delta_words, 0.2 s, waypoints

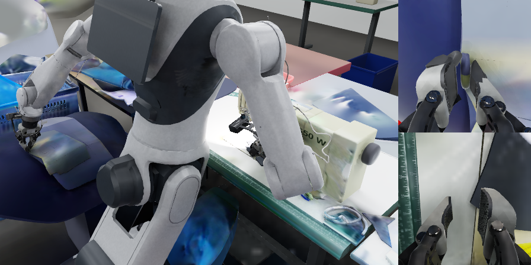R 203 740 1075, -13 86 49, 72 -26 65, 28. L -715 834 1266, -33 94 0, 68 23 69, 8. Camera 796, 0 52 86, 100 0 0

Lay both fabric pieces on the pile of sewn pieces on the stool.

R right 0 close 1 L left 1 near 3 tipaway 0 close 8
